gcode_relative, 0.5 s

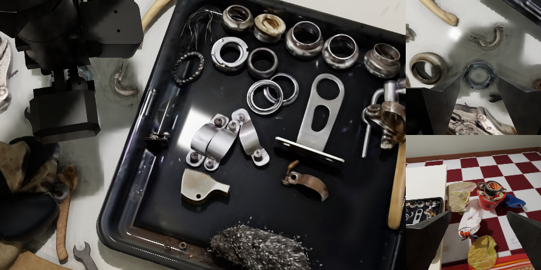R 354 -306 274, 78 1 -62, 2 -100 0, 85. L 367 267 4, 0 0 -100, -81 -58 0, 52. Camera 151 1 749, 28 14 -95, 44 -90 0

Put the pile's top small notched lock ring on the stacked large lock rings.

T2 G91 G1 X40.4 Y-61.3 Z45.6 A-3.0 B-2.2 C5.8 S43.0
